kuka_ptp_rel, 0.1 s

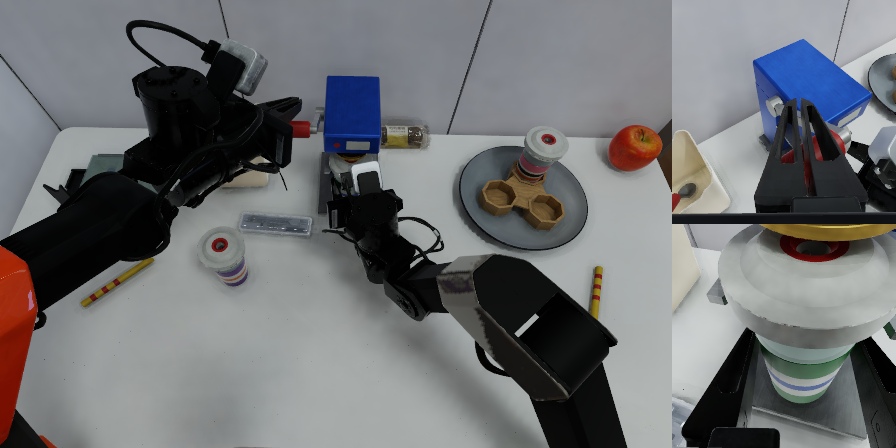R joints 40 133 -69 -50 -24 6, 482 -10 74, 94 26 -23, 27 -96 -1, 52. L joints -29 107 -85 -9 -6 1, 454 66 268, 79 -55 -26, -57 -82 0, 3. Camera 56 0 656, 50 2 -86, 3 -100 0

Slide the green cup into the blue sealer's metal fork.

R: PTP_REL {A1 -0.27, A2 0.35, A3 -0.74, A4 0.30, A5 0.28, A6 -0.08}
R: GRIP(11.3)
L: GRIP(2.2)
